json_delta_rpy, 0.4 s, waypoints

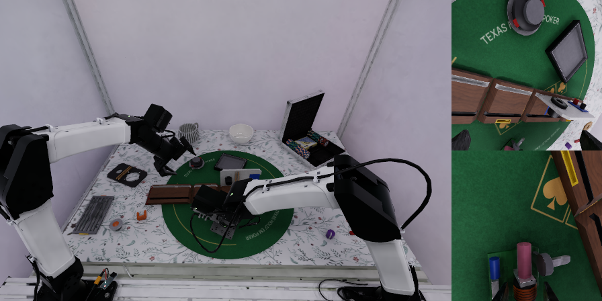R 213 12 31, 44 10 -89, 85 -38 37, 31. L 373 162 137, 30 -47 -83, 45 -70 55, 94. Camera -167 -1 655, 76 2 -65, 2 -100 0

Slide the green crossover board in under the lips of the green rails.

{"right": {"position": {"x": 0.7, "y": -1.9, "z": -5.8}, "rotation": {"roll": -0.7, "pitch": 0.3, "yaw": -0.2}, "grip": 0.30}, "left": {"position": {"x": 0.0, "y": 0.0, "z": 0.1}, "rotation": {"roll": 0.1, "pitch": -0.1, "yaw": 0.0}}}
